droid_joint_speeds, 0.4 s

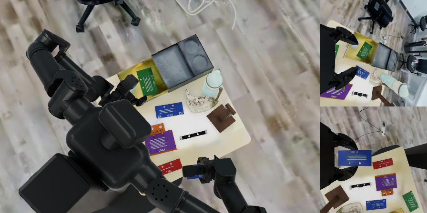R joints -98 -78 149 -125 24 3 44, 192 -300 120, -11 10 -99, 63 77 1, 64. L joints -34 67 -98 -141 78 -7 74, 253 166 184, 58 -2 -82, 0 -100 2, 88. Camera 9 -213 1981, 14 14 -98, 69 -72 0

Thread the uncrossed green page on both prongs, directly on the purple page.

[0.00, 0.00, 0.00, -0.01, 0.00, 0.02, 0.01, 0.51, 0.13, -0.28, 0.38, 0.13, 0.54, -0.20, 0.34, 0.16]
